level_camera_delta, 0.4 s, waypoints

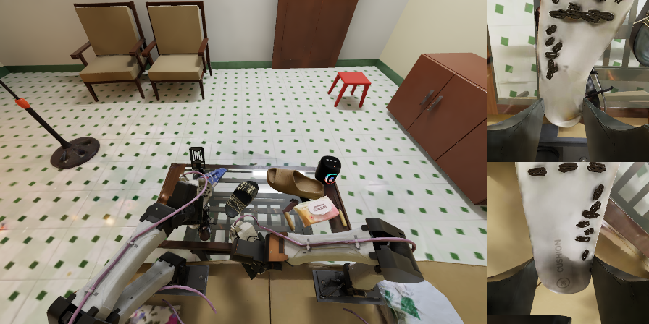R 39 750 154, -23 94 27, 80 2 59, 61. L -204 692 306, 1 84 54, 100 0 -1, 46. Camera 899, -1 76 65, 100 1 0

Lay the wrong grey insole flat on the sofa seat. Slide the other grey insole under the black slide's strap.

R548540445500437495485 L516489508511488500455
